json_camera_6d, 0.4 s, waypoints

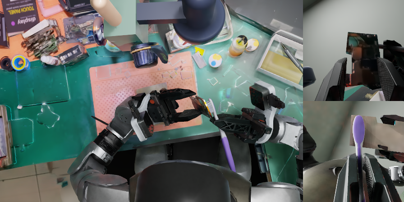R 122 39 633, -90 -12 -41, -35 -33 87, 7. L 80 8 643, 73 -10 -67, 42 85 33, 35. Camera 865, -13 -3 -99
{"right": {"position": [0.122, 0.039, 0.633], "rotation": [0.246, -0.935, -0.257, -0.352, -0.333, 0.875], "gripper": 0.007}, "left": {"position": [0.080, 0.008, 0.643], "rotation": [-0.536, 0.521, -0.664, 0.417, 0.847, 0.329], "gripper": 0.035}}

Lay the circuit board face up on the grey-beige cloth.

{"right": {"position": [0.116, 0.035, 0.653], "rotation": [0.234, -0.942, -0.241, -0.344, -0.312, 0.886], "gripper": 0.000}, "left": {"position": [0.080, 0.008, 0.643], "rotation": [-0.533, 0.521, -0.666, 0.415, 0.848, 0.330], "gripper": 0.000}}
